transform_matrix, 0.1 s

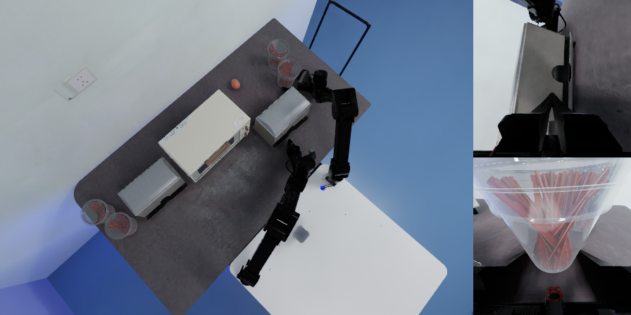R 496 -541 10, 90 23 -36, 24 -97 -3, 87. L 264 -266 89, 78 -56 -29, -36 -3 -93, 0. Camera 154 203 1314, 18 -19 -96, -72 -69 0
right matrix: 0.355 0.240 0.903 0.496 0.062 -0.970 0.234 -0.541 0.933 -0.027 -0.359 0.010; gripper: 0.087
left matrix: -0.509 -0.362 0.781 0.264 -0.831 -0.030 -0.555 -0.266 0.224 -0.932 -0.286 0.089; gripper: 0.000

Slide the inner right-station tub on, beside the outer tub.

right matrix: 0.348 0.237 0.907 0.497 0.072 -0.971 0.227 -0.543 0.935 -0.013 -0.355 0.011; gripper: 0.088
left matrix: -0.508 -0.362 0.782 0.264 -0.831 -0.032 -0.555 -0.266 0.225 -0.932 -0.285 0.089
